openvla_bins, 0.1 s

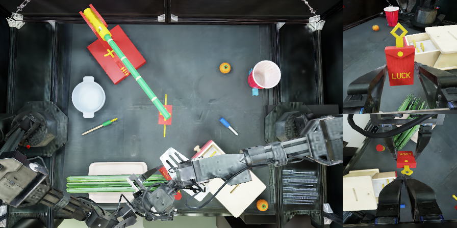R 17 177 757, -22 28 94, -67 -74 6, 0. L -18 198 848, 73 -59 36, 64 77 -4, 49. Camera 1005, 2 -6 -100

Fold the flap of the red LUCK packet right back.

127 129 129 129 128 129 0 128 128 128 128 128 128 23
